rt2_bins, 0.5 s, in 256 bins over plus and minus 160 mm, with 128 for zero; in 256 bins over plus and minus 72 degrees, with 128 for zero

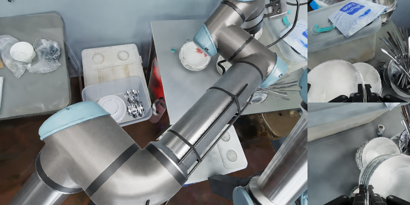R 706 -445 261, -24 4 -97, -92 30 24, 8. L 581 -409 260, 8 -64 -77, -96 15 -23, 7. Camera 259 88 701, 31 -18 -93, -22 -97 11

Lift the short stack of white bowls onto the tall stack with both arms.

0 114 113 122 128 128 128 255 114 113 122 128 128 128 255
